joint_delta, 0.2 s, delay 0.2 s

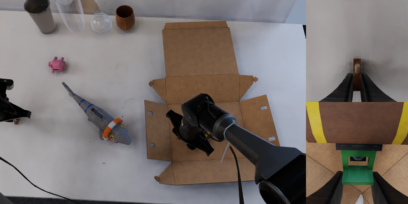R joints 29 105 -67 2 57 78, 264 -97 60, -2 0 -100, -69 -72 1, 32. L joints 27 109 -62 -15 40 45, 325 455 25, 17 -3 -99, -8 -100 2, 8. Camera -3 3 857, 44 1 -90, 5 -100 2

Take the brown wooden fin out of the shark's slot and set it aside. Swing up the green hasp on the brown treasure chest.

R408521460646575338495 L499505500504501498493
